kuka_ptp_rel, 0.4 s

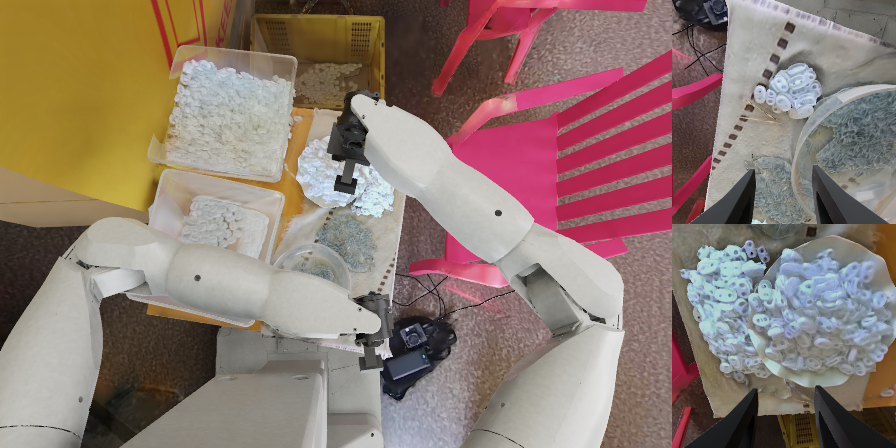R joints -51 -44 66 97 29 29 88, 564 -170 152, 0 0 -100, 25 97 0, 36. L joints 55 10 -96 -114 -38 21 94, 228 -176 138, 0 0 -100, -10 100 0, 35. Camera 277 -122 959, 17 -1 -99, -3 -100 0

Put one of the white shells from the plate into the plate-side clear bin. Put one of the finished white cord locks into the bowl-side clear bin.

R: PTP_REL {A1 2.27, A2 1.44, A3 0.38, A4 -2.59, A5 2.83, A6 -7.97, A7 -2.47}
R: GRIP(24.4)
L: PTP_REL {A1 -1.74, A2 -1.53, A3 -2.88, A4 4.44, A5 -1.45, A6 -3.05, A7 -3.94}
L: GRIP(22.2)
